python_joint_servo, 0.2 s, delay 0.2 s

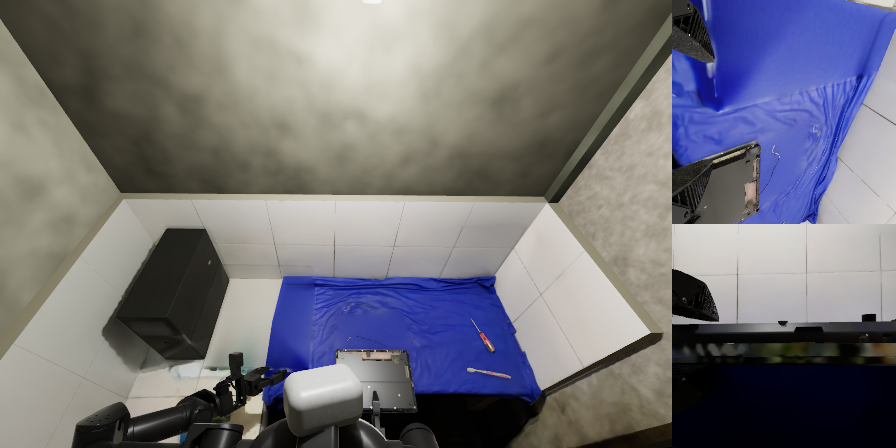R joints 33 -8 20 -79 -104 -18 54, 270 -198 19, 100 -1 1, 1 0 -100, 38. L joints 1 92 -53 -132 94 -12 5, 330 192 149, 58 -58 -58, -27 -80 53, 92. Camera -45 -29 1367, 70 0 -72, 1 -100 1
right.servo_j([0.573, -0.140, 0.351, -1.382, -1.811, -0.318, 0.950])
right.gripper.move(0.038)
left.servo_j([0.009, 1.600, -0.923, -2.304, 1.637, -0.201, 0.080])
left.gripper.move(0.092)

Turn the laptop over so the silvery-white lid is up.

right.servo_j([0.687, -0.218, 0.395, -1.649, -1.798, -0.415, 0.751])
right.gripper.move(0.000)
